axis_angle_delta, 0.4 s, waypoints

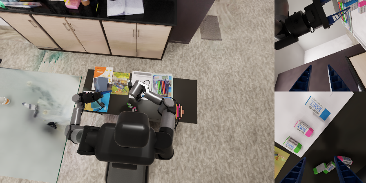R 361 -16 87, 0 0 -100, -77 -64 0, 53. L 368 208 219, 37 -93 1, 36 13 -92, 29. Camera 63 -47 1266, 30 2 -95, 10 -100 1

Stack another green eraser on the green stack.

right position: -5.0 6.3 -1.4; rotation: 0.00 0.00 1.00 32.5; gripper: 5.4
left position: 0.0 0.0 0.0; gripper: 3.0
